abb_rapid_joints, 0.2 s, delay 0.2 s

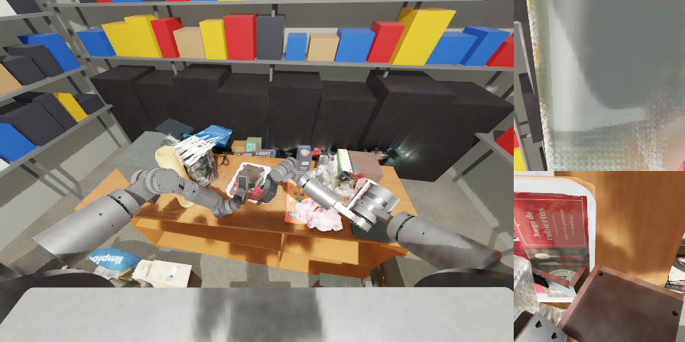R joints 150 -90 -137 -46 -133 -77 -27, 616 -1 149, 11 42 -90, -97 24 0, 96. L joints 13 95 77 -58 -25 48 -58, 750 72 133, 88 -13 -46, -45 7 -89, 96. Torso joints 433. Base. Camera 58 2 928, 69 2 -72, 0 -100 -2
T_ROB_R: MoveAbsJ [150.5,-90.4,-137.3,-46.1,-133.4,-77.3,-27.1], vmax, fine, tool0;
T_ROB_R: g_MoveTo 96.0;
T_ROB_L: MoveAbsJ [12.8,94.7,76.6,-57.5,-25.4,48.3,-57.6], vmax, fine, tool0;
T_ROB_L: g_MoveTo 95.9;
Set_torso [432.6];
Set_base [0.0,0.0,0.0];

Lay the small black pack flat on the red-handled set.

T_ROB_R: g_MoveTo 95.7;
T_ROB_L: MoveAbsJ [8.1,93.7,74.3,-63.6,-32.4,43.0,-51.5], vmax, fine, tool0;
T_ROB_L: g_MoveTo 95.5;
